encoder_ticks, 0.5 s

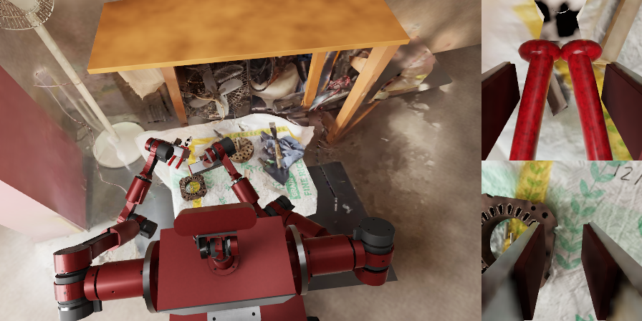R joints 145 -123 -100 -55 -10 93 11, 508 87 118, 32 18 -93, 33 -94 -7, 23. L joints -120 -96 120 -86 -10 84 -3, 657 203 82, 43 -26 -86, -51 -86 1, 51. Camera -138 -39 1256, 51 -3 -86, -11 -99 -3
3694,648,905,1427,1933,3110,2172,23,684,955,3418,1070,1939,3007,2012,51

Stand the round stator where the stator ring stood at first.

3732,731,918,1325,1911,3181,2034,22,684,955,3418,1070,1939,3007,2012,10
